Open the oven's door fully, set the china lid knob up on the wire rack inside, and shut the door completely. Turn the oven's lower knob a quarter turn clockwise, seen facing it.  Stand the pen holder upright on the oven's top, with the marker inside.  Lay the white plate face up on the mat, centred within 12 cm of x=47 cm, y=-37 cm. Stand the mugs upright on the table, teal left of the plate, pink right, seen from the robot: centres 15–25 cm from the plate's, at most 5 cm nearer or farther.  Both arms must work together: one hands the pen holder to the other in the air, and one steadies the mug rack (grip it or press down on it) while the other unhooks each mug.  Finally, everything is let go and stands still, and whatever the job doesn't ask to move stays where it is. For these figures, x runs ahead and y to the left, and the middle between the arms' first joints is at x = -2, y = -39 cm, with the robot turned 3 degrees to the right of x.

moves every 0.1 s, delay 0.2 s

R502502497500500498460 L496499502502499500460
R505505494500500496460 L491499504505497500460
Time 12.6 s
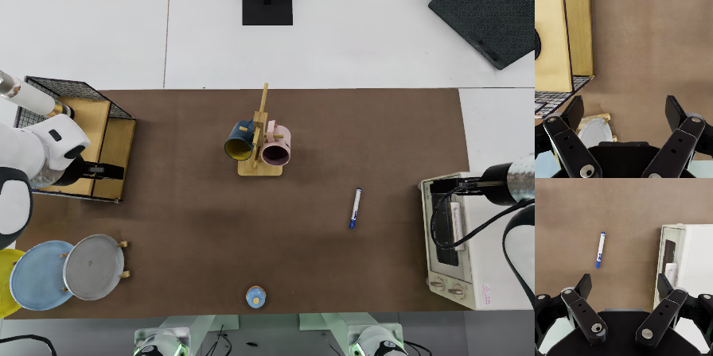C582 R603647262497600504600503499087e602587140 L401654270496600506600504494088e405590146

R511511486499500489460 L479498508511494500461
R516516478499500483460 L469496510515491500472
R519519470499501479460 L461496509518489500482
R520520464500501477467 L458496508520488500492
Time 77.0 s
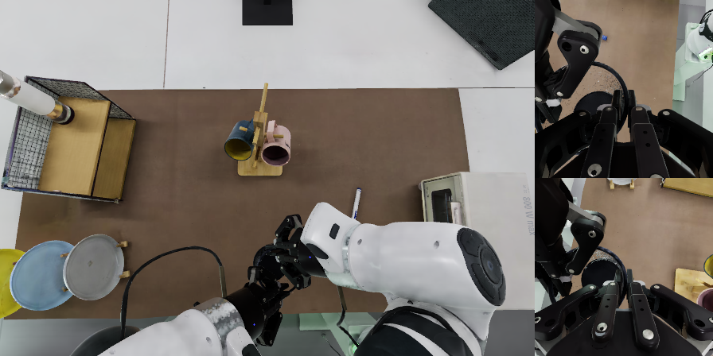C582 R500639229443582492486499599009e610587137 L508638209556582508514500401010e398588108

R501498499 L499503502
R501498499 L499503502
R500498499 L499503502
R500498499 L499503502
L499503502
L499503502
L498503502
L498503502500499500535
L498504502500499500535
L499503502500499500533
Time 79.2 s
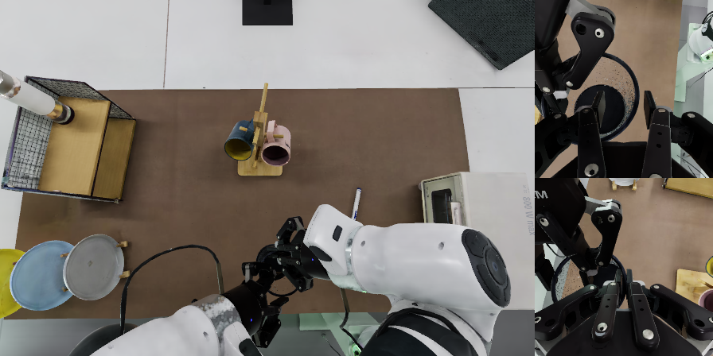C582 R501639228443582491485500599008e611587137 L507639210556582509516500401045e398589108

R506498504500502500491 L490478495
R513499505500504500491 L482468494
R527499507500508500491 L478466495
R539499507500511500491 L476467496498501500500
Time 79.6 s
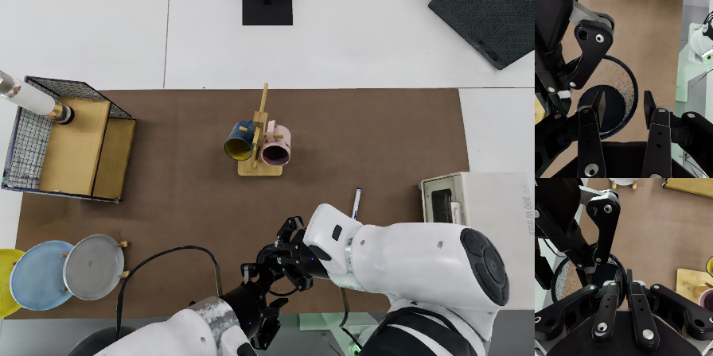C582 R502639229443582492486500599008e612587137 L506635210557582510516502401045e397589107

R543499504500511500491 L479474498
R547499501501511501491 L484482503497502499496
R548500499501512501491 L489488508497502498500
R549501498501513501491 L492492512498503497500
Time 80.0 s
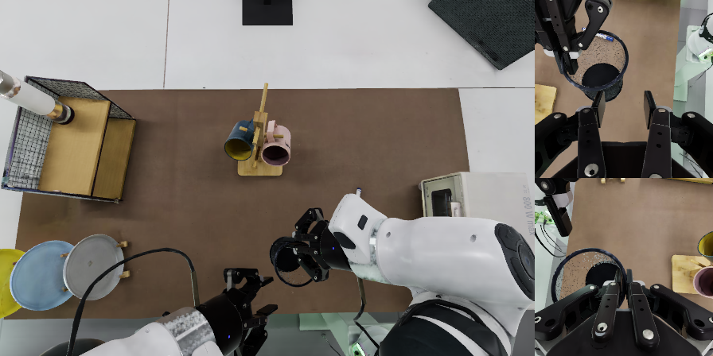C582 R513639234444582497496501600008e616588134 L500627211558581511516502401044e395589105

R535501495501509501491 L496494508497504498500
R534501495501509501491 L500496511497504496500
R536502496501510500491 L503497514497505495500
R542503499501512500491 L504498518497505494500
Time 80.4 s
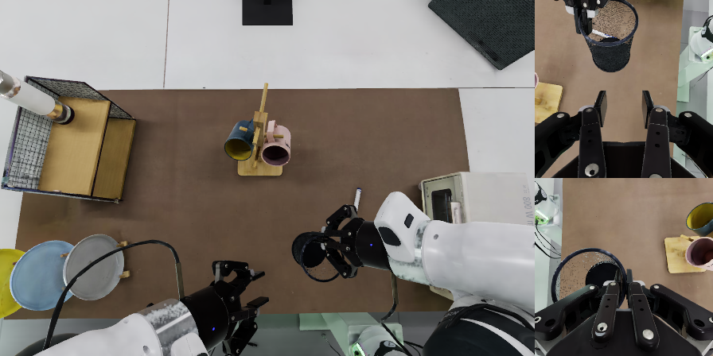C582 R526639236443582502507502600008e622589129 L497625214559580511516502401041e395589106

R532502497501509500491 L505497515497505494500
R534502497501509500491 L506497516497504494500
R536502498501510500491 L506496518497505493500
R542502500501512500491 L506496521497505493500
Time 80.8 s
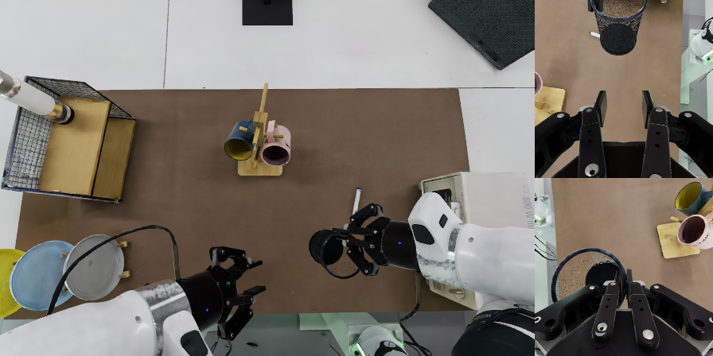C582 R537640238444582507517503599008e626590124 L496626219562578509514501401041e396589110

R532502498502509500491 L507496516498504494500
R533501498502510500491 L507496517498504494500
R535502498502510500491 L508495518498505493500
R541503500501512500491 L508495521498505492500
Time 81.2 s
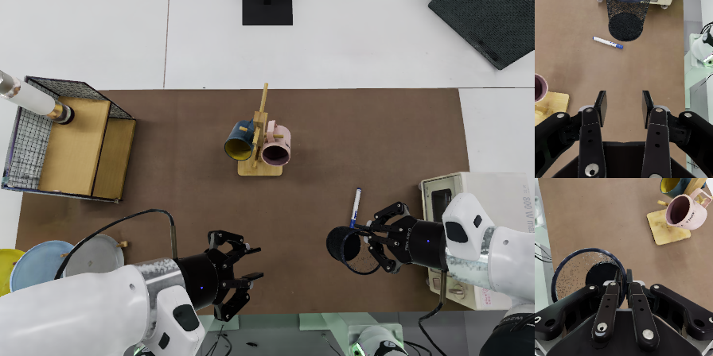C582 R548640240445582512527503596008e629592119 L495627225565575508512500401041e397588114

R531502499502509500491 L507496516497504493500
R533502499502509500491 L508496517497505493500
R535502500501510500491 L508495518498505493500
R542503502501512500491 L508495520498506492500
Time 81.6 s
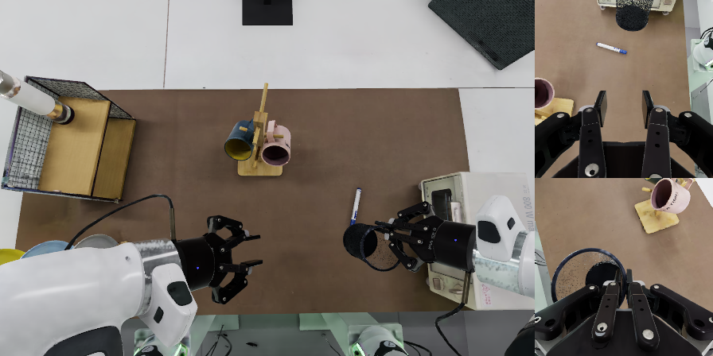C582 R559640242447583518536503593008e630593114 L495628231569572507510500401041e399587118

R532503500501509500491 L507495515497505494500
R533503500501509500491 L507495516497505494500
R535503501501510500491 L508495517497505493500
R541503503501512500491 L508494520498506492500
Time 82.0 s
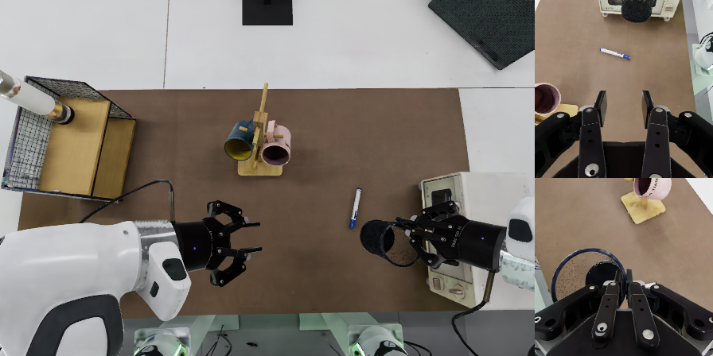C582 R571641244449583523546504589008e631594111 L494628237572569505508499400041e401587123

R531502501501509500491 L507495515498505493500
R532502501501509500491 L507495517498505493500
R535502501501510500491 L507495518498505493500
R541503503501511500491 L507494521498505492500
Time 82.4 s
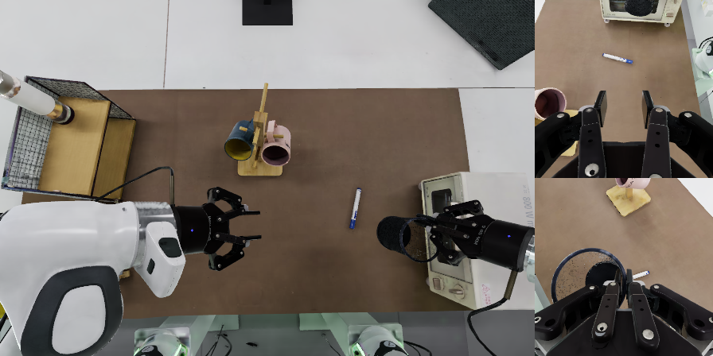C582 R582641246452583527555504584008e631594108 L494629242576565504506499400041e403587128

R531502502502509500491 L506494517498505494500
R532502502502509500491 L506495518498505494500
R534502503501510500491 L506494520498505493500
R541503504501511500491 L506494523498505492500
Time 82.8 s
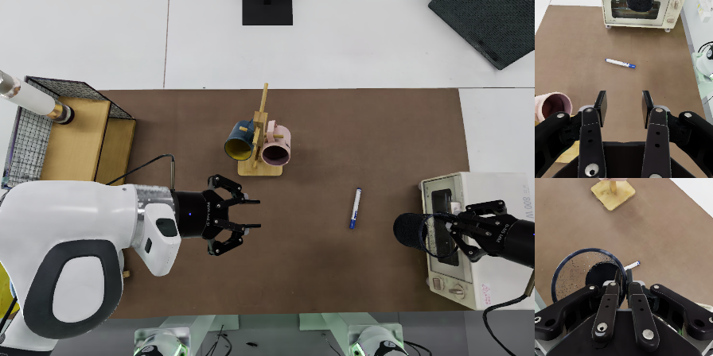C582 R594641248454583532563505578008e630595106 L494629248578562502504498400041e405587133

R531502503501509500491 L505494518499505493500
R533501504501509499491 L504495520499505493500
R535500505501510499491 L504494521499505493500
R541500507501511499491 L504494524499505492500
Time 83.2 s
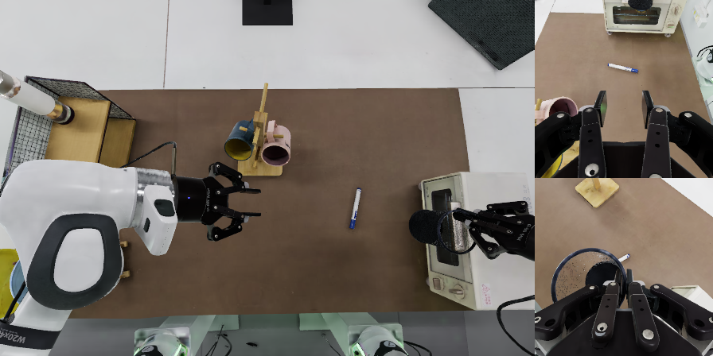C582 R605643249457583536570505571008e629595104 L494630253581559500501498400041e408588138

R532499506501509499491 L504494520499504493500
R534499508500509499491 L504495521499504493500
R537500510500510498491 L504494522499505493500
R544501512500512498491 L503493525499505492500
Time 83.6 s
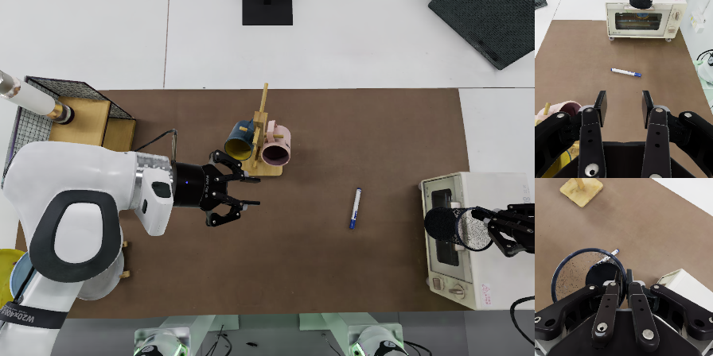C582 R615643250460582540577506564008e629595103 L494630259584555498499498400041e410589144

R534501510500509498491 L503493520499504493500
R536501510499510498491 L503494522499504493500
R538500510499511498491 L504494522499505493500
R545500512499512498491 L503494525499505492500
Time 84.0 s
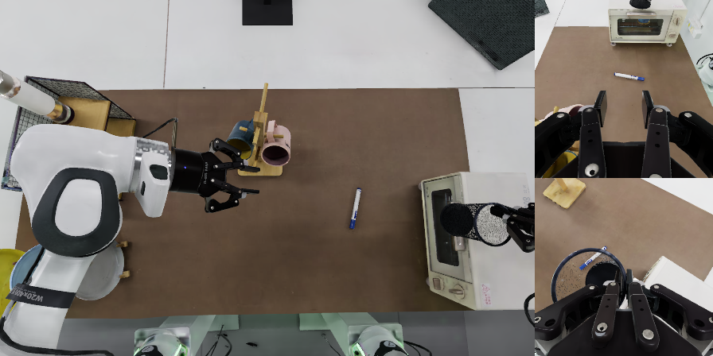C582 R627643252464583544583506556008e628594105 L494631264586551496497497400041e413591150

R535500510500509498491 L503494521499504493500
R536501510500509498491 L503495522500504493500
R538501511499510498491 L503494523500505492500
R544501511499512498491 L503493525500505492500
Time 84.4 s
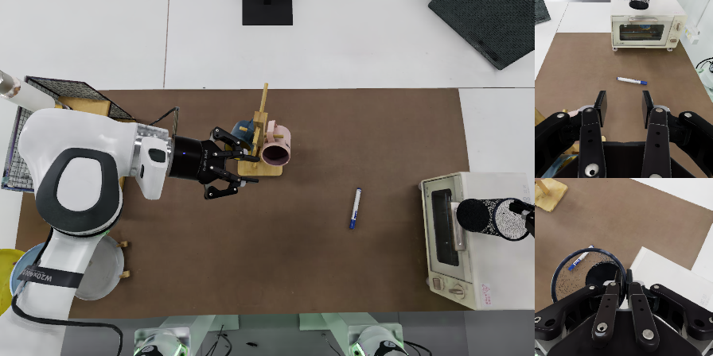C582 R638643254469583547588506547008e626593107 L494631270588547494495497400041e415594156

R534500510499509498491 L502493521500504493500
R536500510499510498491 L502494523500504493500
R538500512500511498491 L503494524500505492500
R543501512500512498491 L502493526500505492500
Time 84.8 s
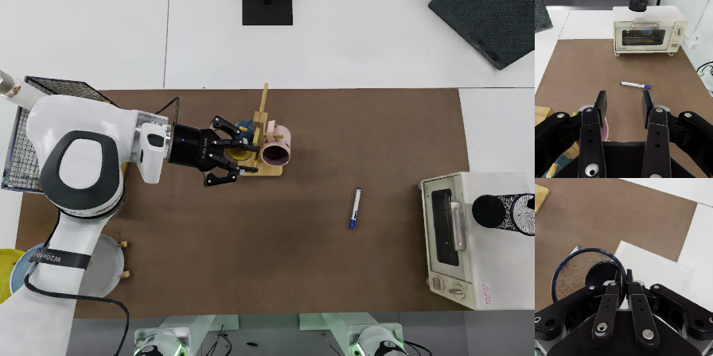C582 R649644256474584549592506538008e625592110 L493632276590543493493497400041e416597162

R542506512500511499491 L502495531500506491500
R538510511499510499491 L502496536500506490500
R526515510500507500491 L502496538500506489500
R516517510500505500491 L503496539500506489500
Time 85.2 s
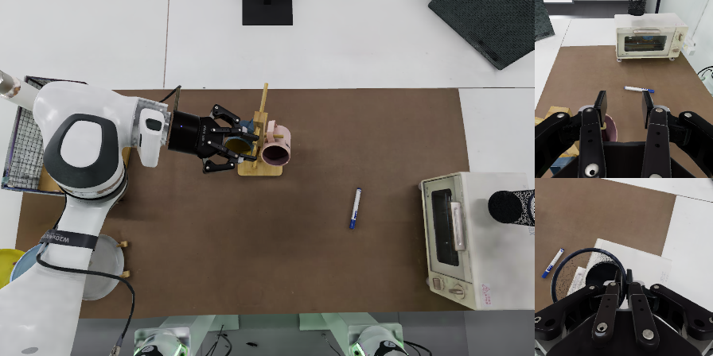C582 R662646258481584551596505528008e624591114 L493632283592537490491497400041e417603171

R507513509 L503495529500506492500
R501511508 L503494526501506492500
R498509506 L503492523500505493500
R497509505 L502491521500505493500
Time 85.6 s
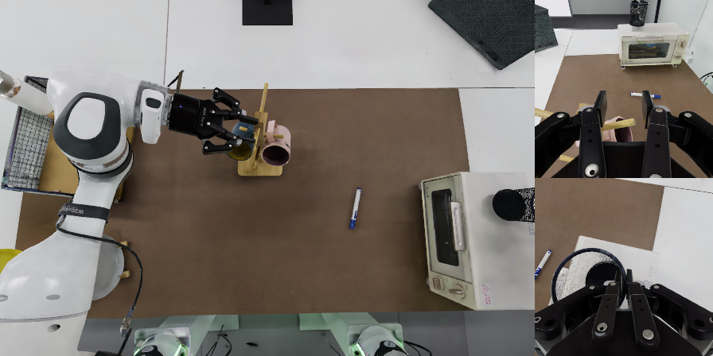C582 R667650259484585550597505523008e623590118 L492634292594531488488498401041e417611181

R496508504 L501491519499505493500
R496506504503499501491 L501491516499504493500
R495505504503498501491 L501491514499504494500
R495504504503498501491 L501491512499504494500
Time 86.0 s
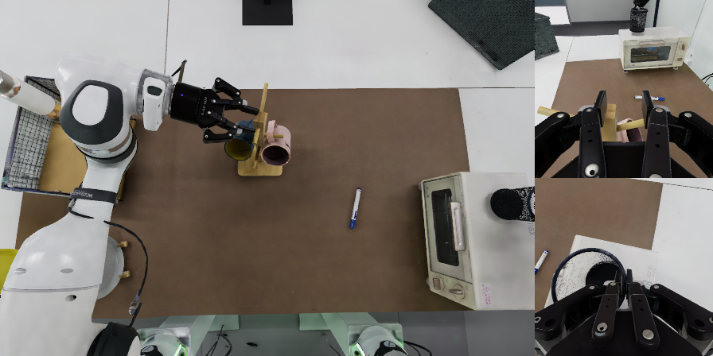C582 R667652259485585550598505522008e623590119 L492634297595527486485499401041e416619188

R495503504502498501491 L501490509499503495500
R495503504502498501491 L500491508499503495500
R494504504502498501491 L500491508499503495500
R495504503 L500490506498503495500
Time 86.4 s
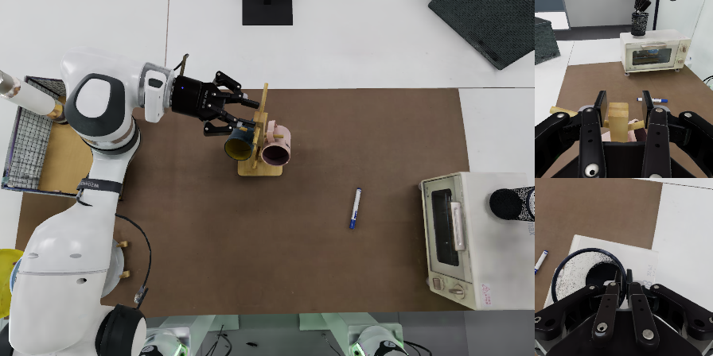C582 R667652259484585550597505522008e623590119 L493634301596525485484500401041e416625192

R497503502 L499491504498503496500
R498501501 L499491501499503496500
R498500501 L499490499499503496500
R498500501 L499489498499502496500
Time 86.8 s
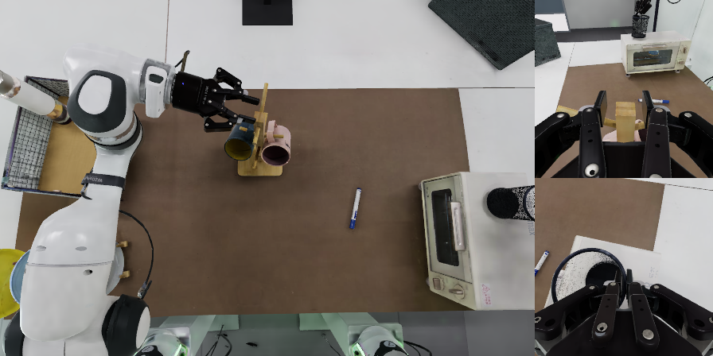C582 R666653260484585550597505522008e623590119 L493634303596524484484500401041e415629195

R498500501501499500531 L499489498498502496500
R499500501501499500531 L499491499499502497500
R499500500501499500531 L499494500
R499500499500500500522 L500497500
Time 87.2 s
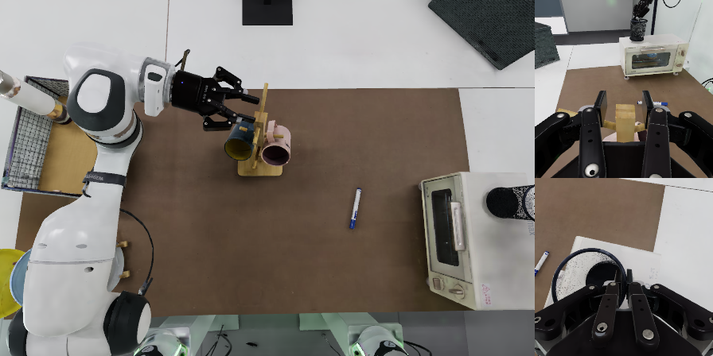C582 R666653260484584551597505523018e623590119 L492632302596522483482499402041e415631196

R499500499500500500512
hold
hold
hold
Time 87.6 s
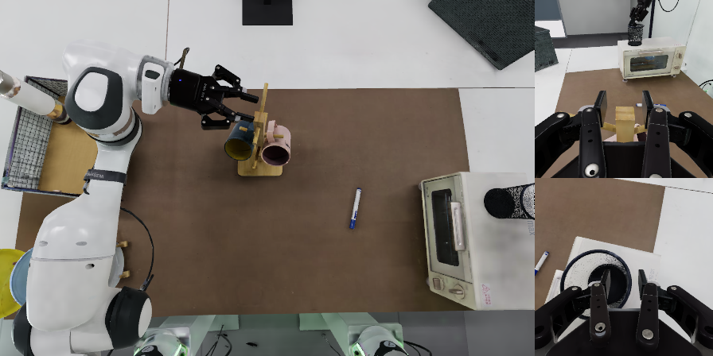C582 R666653260483584551597505523039e624590119 L492632302596521482481500402041e414633197

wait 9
R501496498
R502491496
R504479490
R506468485
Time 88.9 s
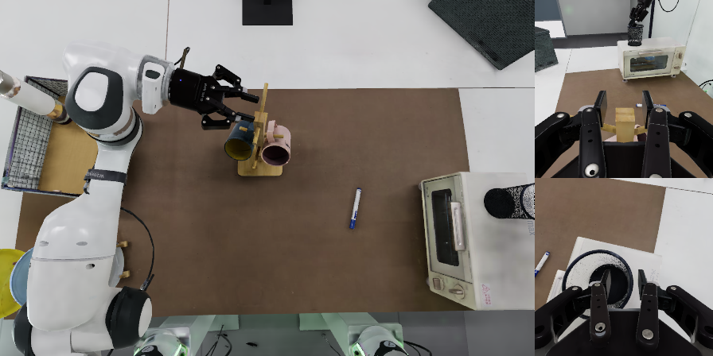C582 R665653260483584552597505524039e624590118 L492632302596521482481500402041e414633197

R497465482496502500500
R486467481494503500500
R471479486491505500500
R462490491489506500500
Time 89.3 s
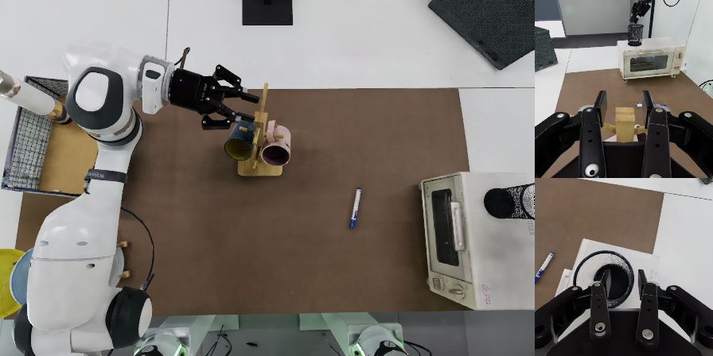C582 R664644257483584552597505524039e623590115 L492632302596521482481500402041e414633197

R458499494487506499500
R471505495489505499500
R472508494489506499500
R471509493488507499500
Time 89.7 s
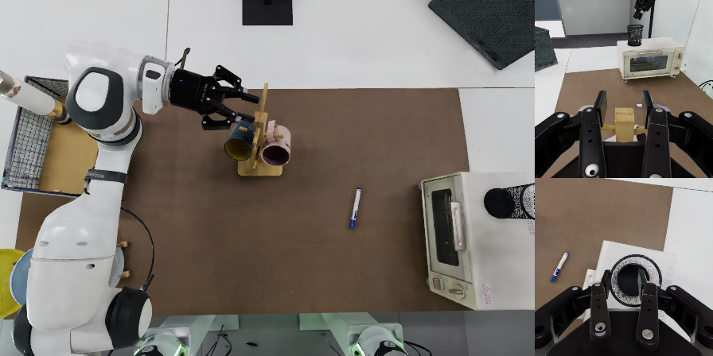C582 R650640256485587546598506520039e621590112 L493632302596521482481499402041e414633197

R465510494487507499500
R475508495489506498500
R475512497489506498500
R474516497487507498500
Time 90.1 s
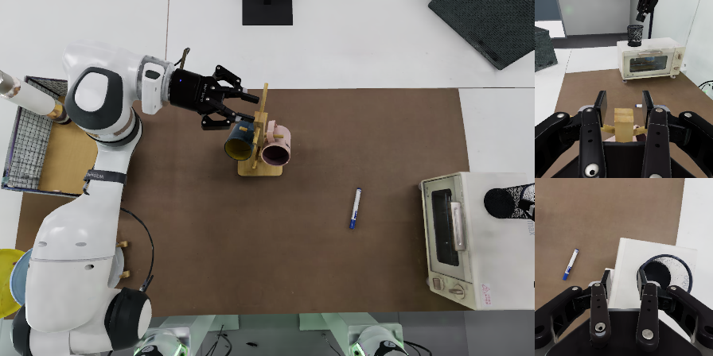C582 R639641256486591540598508516039e618589113 L492631302596521482481499402041e414632197

R471518498486508498500
R468523501486508498505
R468527503485508498505
R471528503485508498505
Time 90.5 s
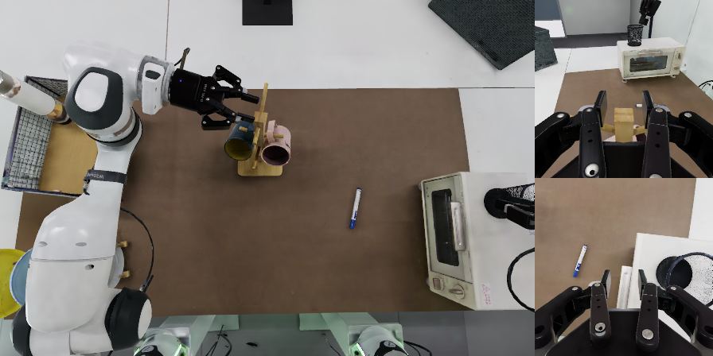C582 R628644255488594532599509511040e616588115 L492632302596521482481499402041e414632197

R474532504485508498500
R475534506485508498500
R475535507486508498500
R475538509486508498500
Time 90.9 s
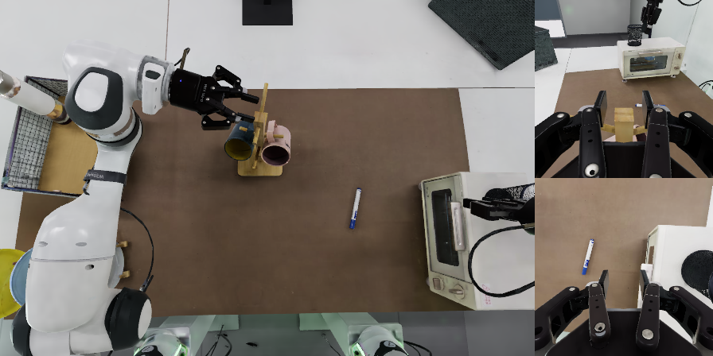C582 R617652256491597522600509504045e612587121 L492632302596521482481499402041e414632197

R474539509485508498500
R474540510485508499500
R482529509488506500500
R481529509488506500500
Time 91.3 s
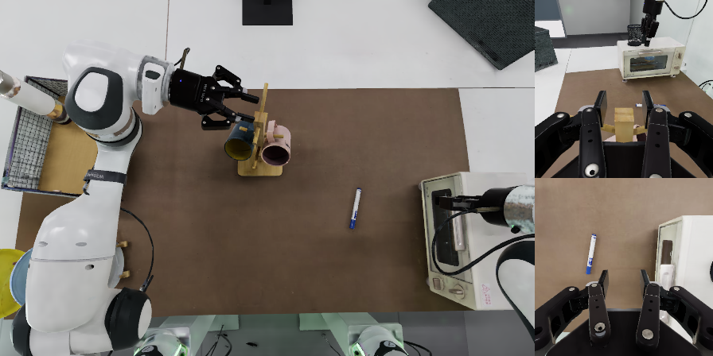C582 R609663257494599512600506498045e609587129 L492632302596521482481500402041e414632197

R479530509488507500500
R474534509487508500500
R479527509489507501500
R478529510488507500500
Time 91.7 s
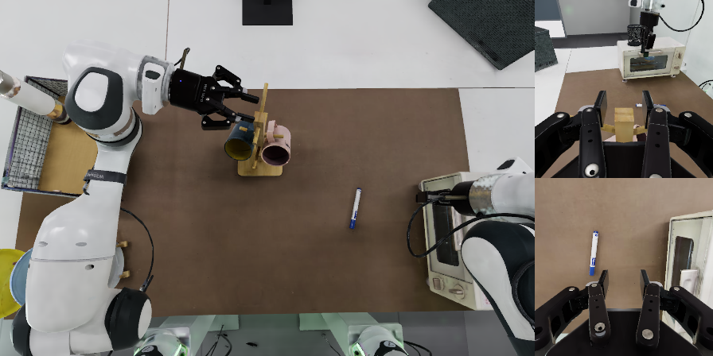C582 R602672259495600504600505493045e606587137 L492632302596521482481500402041e414632197

R477531510487507500500
R473536510486508500500
R479529509488506500500
R479531510488507500500
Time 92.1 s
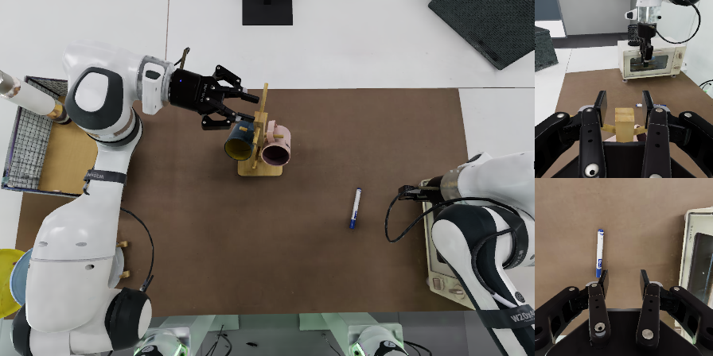C582 R595681260496600496599504489045e602588145 L492632302596521482482500402041e414632197

R477532510487507500500
R473536510486508501500
R479529509488507500500
R481532510489506500500
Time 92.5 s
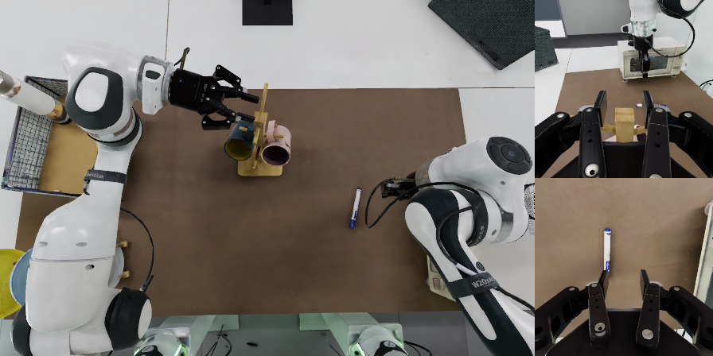C582 R588690262496599487599502484045e598590154 L492632302596521482482500402041e414632197

R484532509490506500500
R485531507490506500500
R486529506491506500500
R489523505492505500500
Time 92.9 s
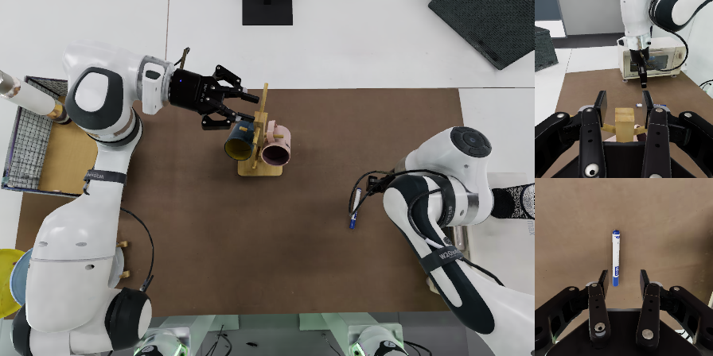C582 R583698263496598481598501481045e594594162 L492632302596521482482500402041e414632197

R493520504494504500500
R496517503495503501500
R497516502496503501500
R498515502496503501500
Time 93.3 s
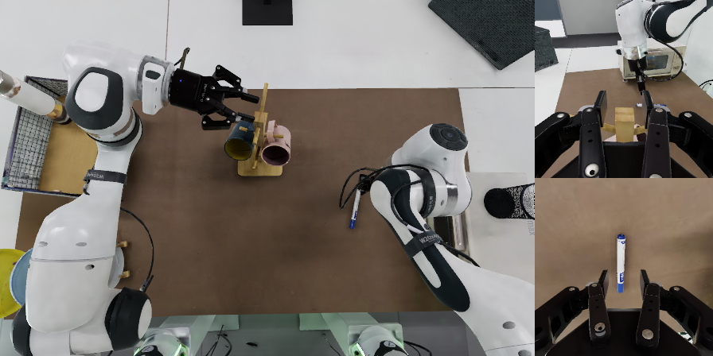C582 R581704264496597477598499480045e592596167 L492632302596521482482500402041e414632197

R498515503497503501500
R498516504497503501500
R498516504498503501500
R498515504498503501500
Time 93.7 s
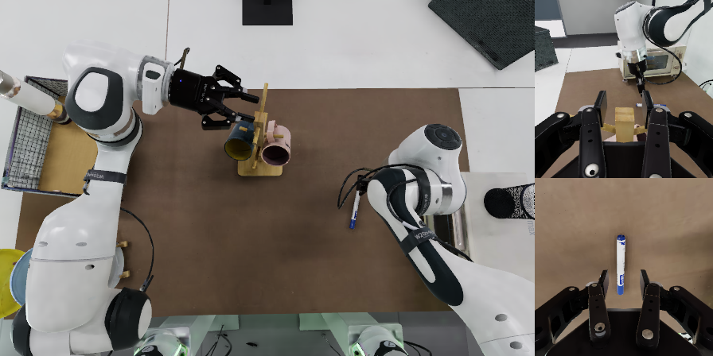C582 R581707264496597476598499479045e592597168 L492632302596521482482500402041e414632197

R498513503498503501500
R498510502498503501500
R499508502498503502500
R499507501498503502500
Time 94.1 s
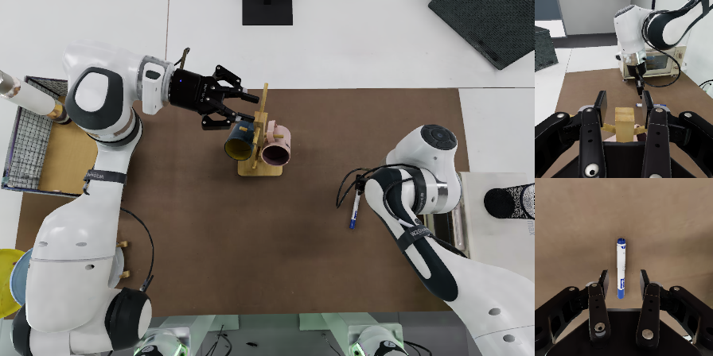C582 R581709264497597476598498479045e591598169 L492632302596521482482500402041e414632197

R499507501498503501500
R500507501498502501500
R501505502
R501502503
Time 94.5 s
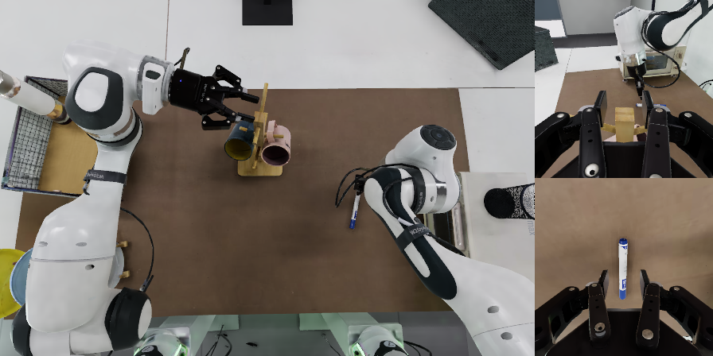C582 R580710264495597475598499478045e591598170 L492632302596521482482500402041e414632197

R501500503
R500498501
R499498499
R499498498
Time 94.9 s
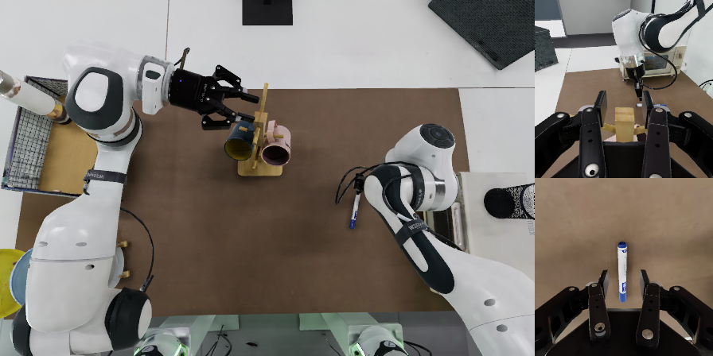C582 R580711265495597475597500477045e591599171 L492632302596521482482500402041e414632197

R499498497
R500499497
R500499498
hold
